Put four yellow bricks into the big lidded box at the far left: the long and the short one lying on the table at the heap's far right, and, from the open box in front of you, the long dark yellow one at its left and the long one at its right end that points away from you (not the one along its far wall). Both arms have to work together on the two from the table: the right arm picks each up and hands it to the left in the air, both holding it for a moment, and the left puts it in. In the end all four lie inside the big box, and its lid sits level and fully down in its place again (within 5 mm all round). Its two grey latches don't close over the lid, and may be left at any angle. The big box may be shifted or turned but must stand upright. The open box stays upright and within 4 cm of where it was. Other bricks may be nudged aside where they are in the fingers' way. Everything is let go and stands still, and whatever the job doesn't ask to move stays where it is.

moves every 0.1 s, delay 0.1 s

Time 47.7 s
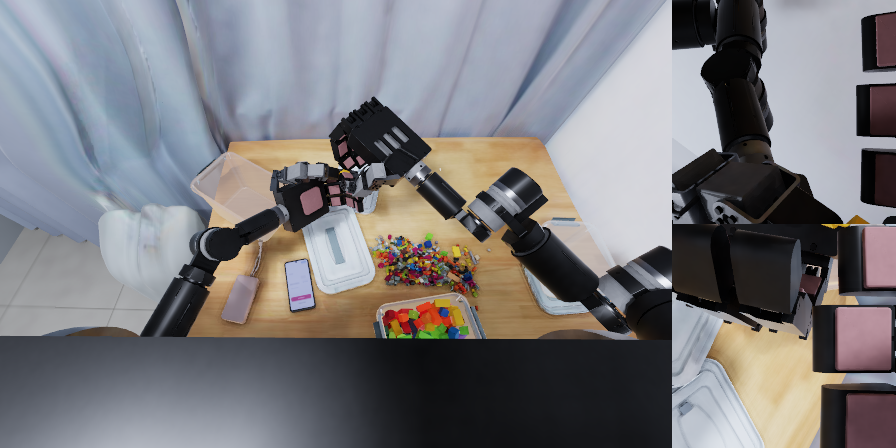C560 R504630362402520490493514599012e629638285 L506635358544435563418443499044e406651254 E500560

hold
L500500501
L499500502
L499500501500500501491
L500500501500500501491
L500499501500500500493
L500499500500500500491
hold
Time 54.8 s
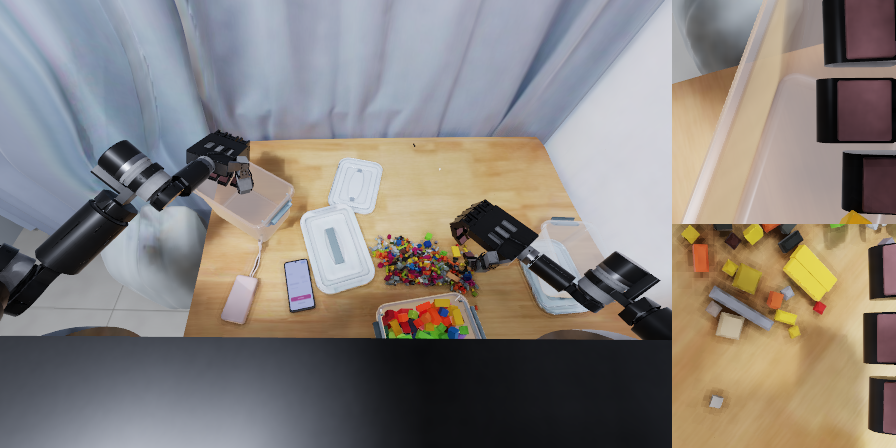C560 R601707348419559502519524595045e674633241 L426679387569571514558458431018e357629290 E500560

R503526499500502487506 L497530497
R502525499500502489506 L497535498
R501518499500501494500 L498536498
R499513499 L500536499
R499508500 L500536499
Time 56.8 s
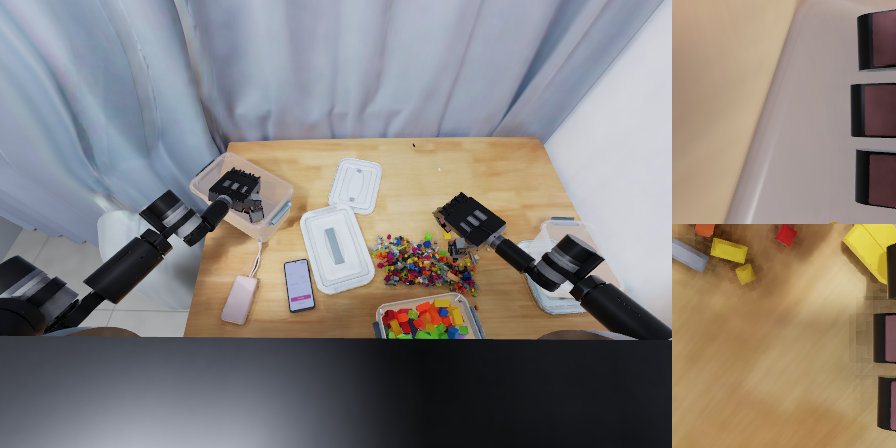C560 R598720366430571507530519593051e660640256 L425717386568572514558458430041e369641280 E500559

R498500518500502500500 L500487500
R499499515 L500475500
R499496508 L500464501
R500494503 L500457500
R496488502501500502500 L500454501
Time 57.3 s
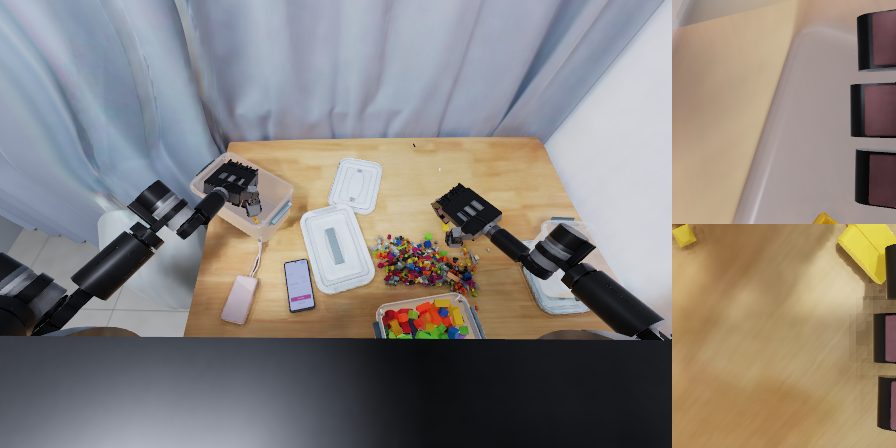C560 R598719374430571509532520593051e657640262 L425705385568572514558458430041e365638282 E500559

R491481503502500505500 L499454501e481481517
R484483506505500509506 L500454501e481479519
R477487508507500512506e471519487 L499454502
R485495503503500508500 L500462502
R497501499 L500469502
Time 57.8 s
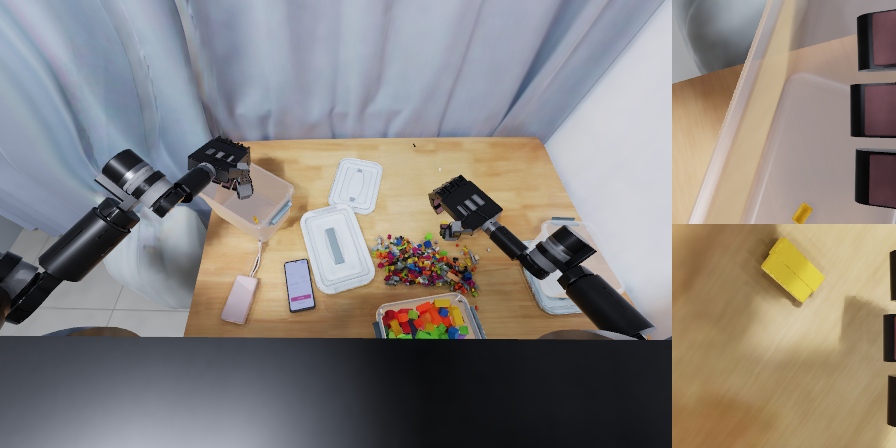C560 R590711376421560514529517594057e652643259 L425680385568572514558458431041e357630289 E500560

L500484501e493488510
L500496501e494492506
hold
hold
hold
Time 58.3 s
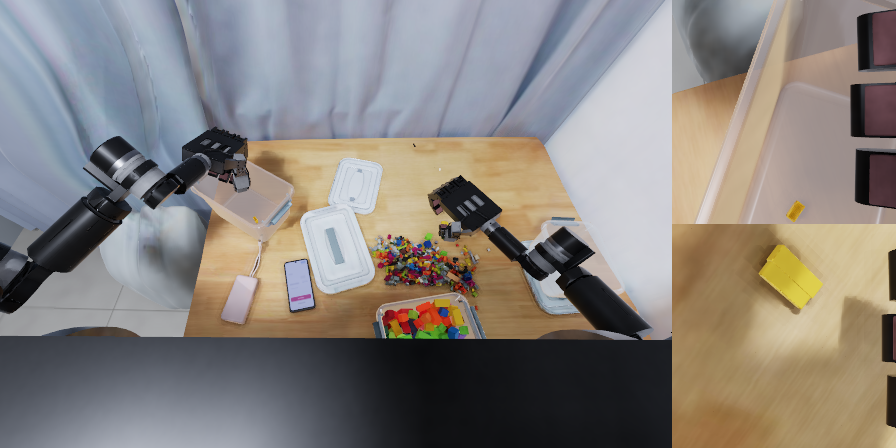C560 R590711376421559514529517594057e651644258 L425674386568572514558458430041e355626292 E500560

R508506502504500497500 L503492499499500498500
R515512503507499494500 L507483498499499496500
R517516502508499493500 L520479495498498490500
R520518503509499492500 L533478491496498484500e503496506
R512517501505500495500 L545481486493497477500e507502501
R505515501 L554485484491497472500
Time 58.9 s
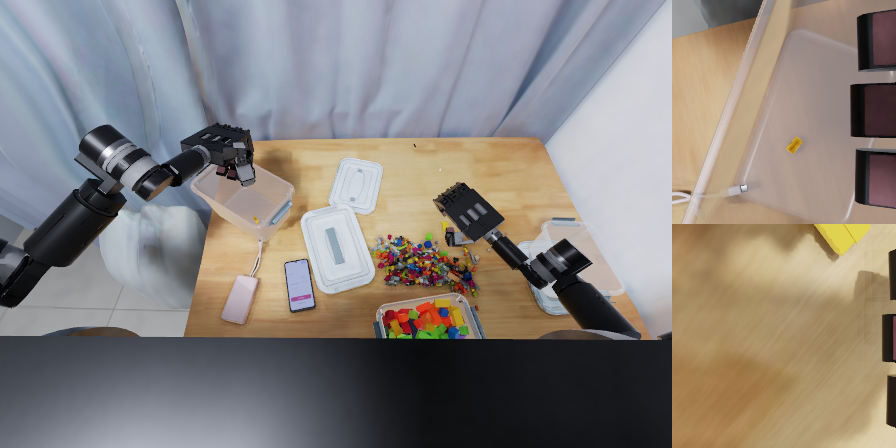C560 R599719378428567521528499596057e645646258 L437665382582556513550442435041e356625293 E500560

R502512501 L556486483490496470500
R500509501 L554484483490495469500
R499506500 L551483483489494469500
R499505500 L548483483487494470500
R500503500 L543484484486495470500
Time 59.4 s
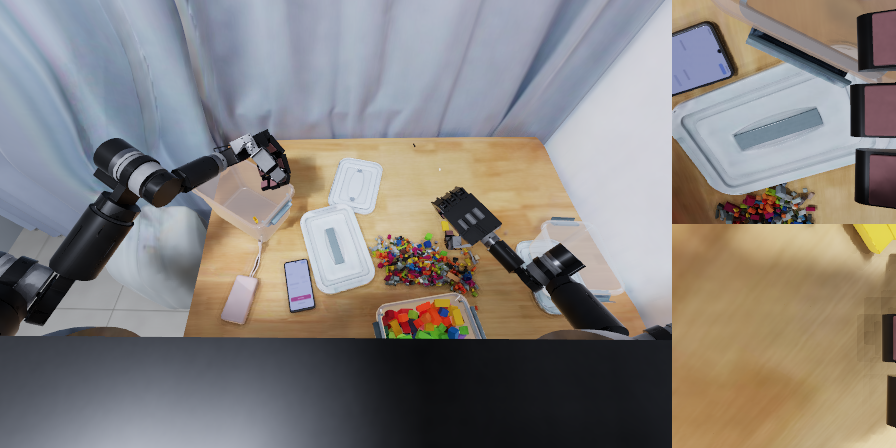C560 R600724378429567522528498596057e641647260 L467655373599503516510412454041e365634287 E500559

L539485486486494470500
L533486489485493471500
L529488490485494471500
L523491493484493471500
L519494495483493471500
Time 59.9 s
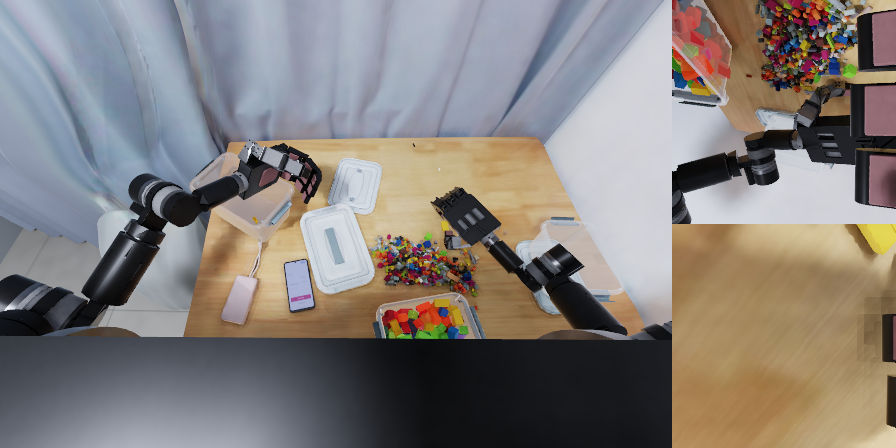C560 R600724378429567522528499596057e640647261 L486646367582455534460411478041e377644275 E500559

L514496497484493473500
L510499498484493474500
L508499499487495479500
L506501499489496484500
L503500500495498491500
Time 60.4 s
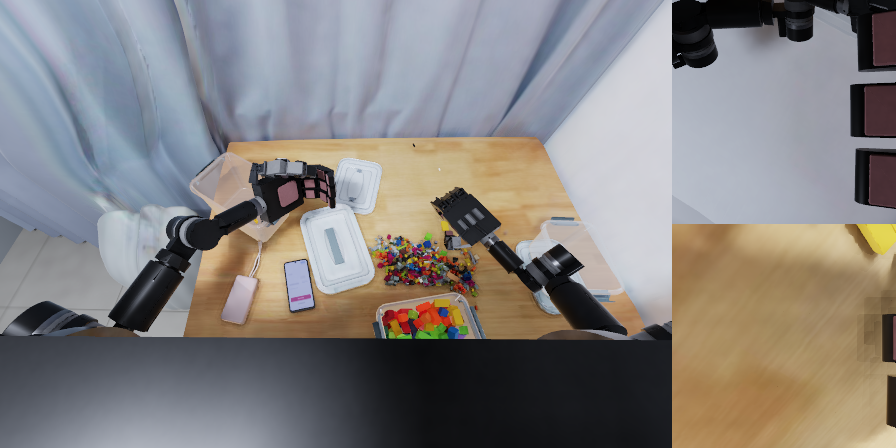C560 R600724378429567522528499596057e640647261 L492643366549436559424435493041e387649265 E500559

hold
hold
hold
hold
R499501500501500500491
